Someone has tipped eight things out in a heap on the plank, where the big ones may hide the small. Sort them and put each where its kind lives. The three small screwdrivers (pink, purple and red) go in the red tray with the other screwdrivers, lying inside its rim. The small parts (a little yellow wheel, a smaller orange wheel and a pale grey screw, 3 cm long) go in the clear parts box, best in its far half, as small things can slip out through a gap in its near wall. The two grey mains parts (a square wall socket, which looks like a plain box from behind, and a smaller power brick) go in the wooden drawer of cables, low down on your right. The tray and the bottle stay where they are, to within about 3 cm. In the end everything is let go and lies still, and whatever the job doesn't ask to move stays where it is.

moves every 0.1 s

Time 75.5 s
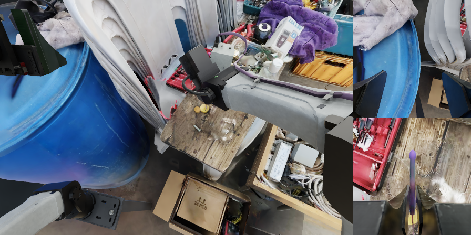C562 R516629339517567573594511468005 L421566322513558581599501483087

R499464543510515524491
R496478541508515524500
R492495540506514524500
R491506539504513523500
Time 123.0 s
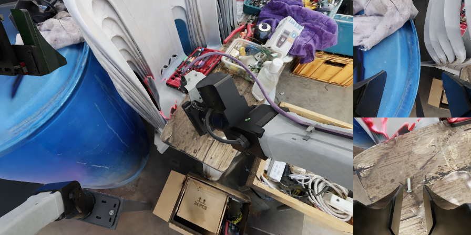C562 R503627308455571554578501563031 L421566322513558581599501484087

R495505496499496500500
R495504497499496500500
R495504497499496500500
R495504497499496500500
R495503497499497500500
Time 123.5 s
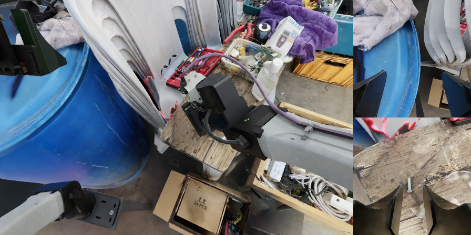C562 R503628307454571554577501564031 L421566322513558581599501484087

R496501497500497500500
R497500498
hold
hold
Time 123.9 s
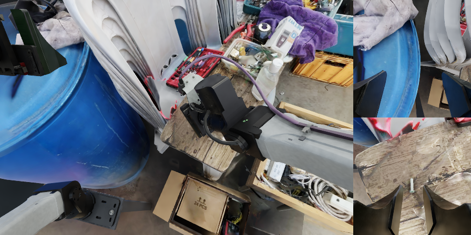C562 R502629307453571553576501565031 L421566322513558581599501484087

hold
hold
R500508500498500499491
R499515500497500498491
R498515500497500498494
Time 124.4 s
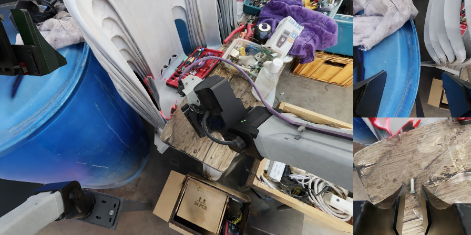C562 R502632306454573551575502566023 L421566322513558581599501484087

R498514500497500498500
R497509502
R497507502499501499500
R497507503499501499500
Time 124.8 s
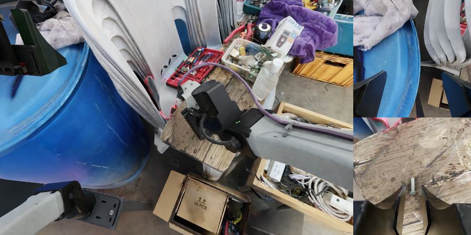C562 R502636306455575549575502566023 L421566322513558581599501484087

R497504503
R498503504499501500500
R497501505
R497502506499501500500
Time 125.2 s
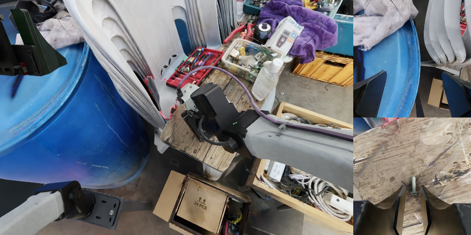C562 R502639305457577547575502566023 L421566322513558581599501484087

R497501506
R497499506
R498499505
R498499504
R498499504
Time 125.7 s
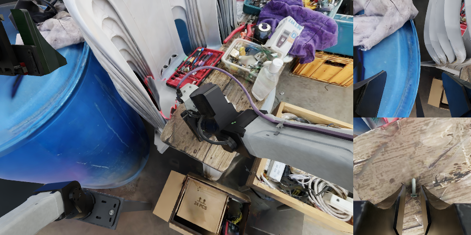C562 R502639305456577547575502566023 L421566322513558581599501484087

R498499504
R499499503
hold
hold
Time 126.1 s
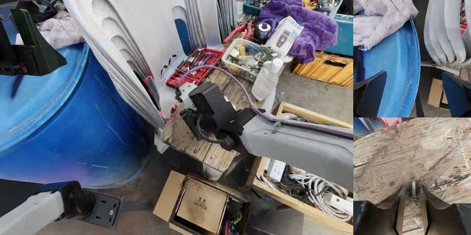C562 R501639306456576547575502566023 L421566322513558581599501484087

hold
hold
R501499499500501499477
R501499499499501499477
R501500499499501499489
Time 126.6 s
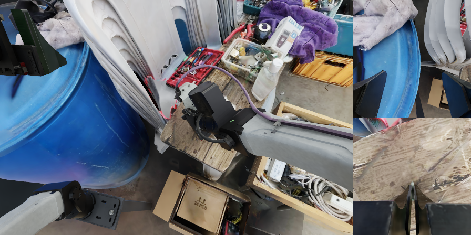C562 R501639306456577547575502566004 L421566322513558581599501484087

hold
R502501500
R502501500
hold
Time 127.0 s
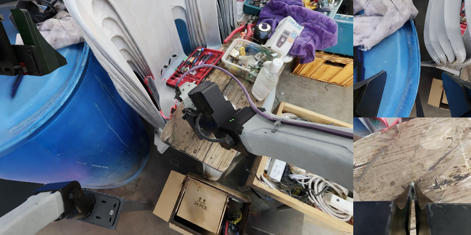C562 R501639306457577547575502566004 L421566322513558581599501484087

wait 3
R502490503502500502496
R503479506504501503496
R508467517505503503496
R514455528505506504496
R519448539506508504496
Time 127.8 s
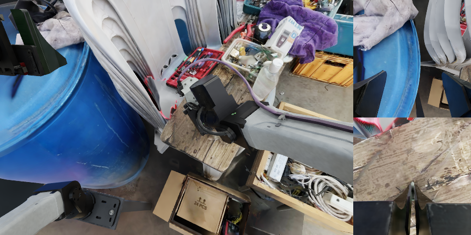C562 R503635311458576549578502563004 L421566322513558581599501484087

R521450541506508504496
R521457536505508502496
R516470522503505501496
R516476522502505500496
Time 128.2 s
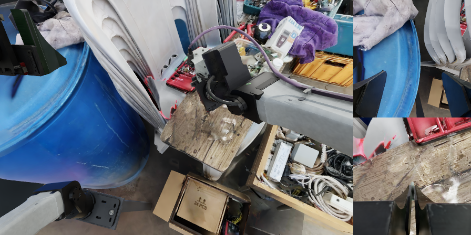C562 R508624323460573556583502556004 L421566322513558581599501484087

R519480525501506500496
R523479533501508500496
R520487527500507500496
R521494525499507499496
